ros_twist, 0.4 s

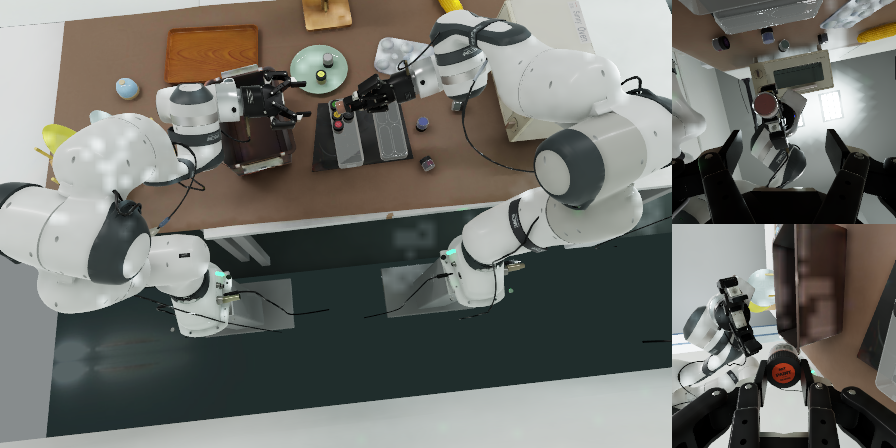R 367 -79 205, -8 96 -27, 0 -28 -96, 34. L 379 31 228, 10 -97 -22, 98 6 20, 77. Camera -209 7 1086, 28 -2 -96, -10 -99 -1

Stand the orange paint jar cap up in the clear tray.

right_twist: {linear: {x: 0.004, y: -0.004, z: -0.062}, angular: {x: -0.71, y: -0.04, z: -0.01}}
right_gripper: {position: 0.000}
left_twist: {linear: {x: 0.083, y: -0.034, z: -0.046}, angular: {x: 0.53, y: -0.44, z: -0.20}}
left_gripper: {position: 0.077}
